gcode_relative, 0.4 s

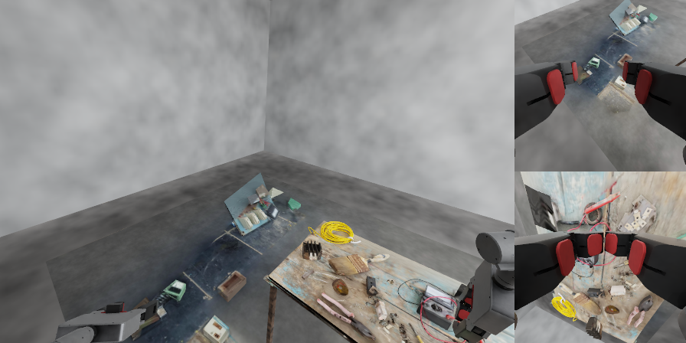R 596 -698 93, 25 -21 -94, -73 60 -33, 2. L 702 437 -8, 74 4 -67, 2 -100 -3, 106. Base. Camera 121 1 824, 92 -2 -40, 0 -100 3

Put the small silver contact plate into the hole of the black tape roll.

T1 G91 G1 X3.4 Y-11.7 Z-1.3 A0.7 B0.9 C0.0 S1.4
